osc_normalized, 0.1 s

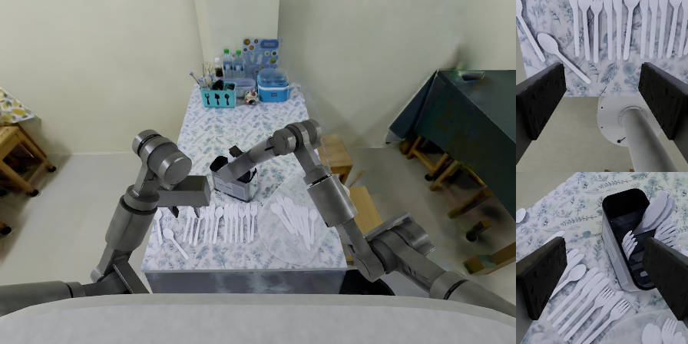R 602 90 237, 44 46 -77, 71 -70 -1, 57. L 448 211 211, 13 0 -99, 0 -100 0, 57. Base. Head 0 49. Camera 61 2 842, 66 0 -75, 0 -100 0

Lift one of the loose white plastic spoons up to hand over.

[0.000, 0.000, 0.000, 0.000, 0.000, 0.000, -0.22, 0.000, 0.000, 0.000, 0.000, 0.000, 0.000, -0.20, 0.030, -0.012, 0.000, 0.000, 0.000]
